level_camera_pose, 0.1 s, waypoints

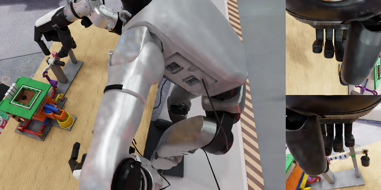R -304 561 480, -11 89 -45, -96 1 26, 30, tips 5 93 209, -10 170 199, -14 79 131, -32 79 122, -51 87 115. L -162 601 190, -41 7 91, 79 -48 39, 59, tips -52 -77 190, -71 -190 183, -50 -79 119, -66 -78 108, -83 -83 96. Camera 879, 0 87 49, 100 0 0
R424640370489589455404501526030t500500500i500500500m500500500r500500500l500500500 L459650298459507591579452539059t500500500i500500500m500500500r500500500l500500500

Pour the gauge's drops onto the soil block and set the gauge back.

R425633370488588455403500526038t500501500 L459650298459507591579453539061i500501500
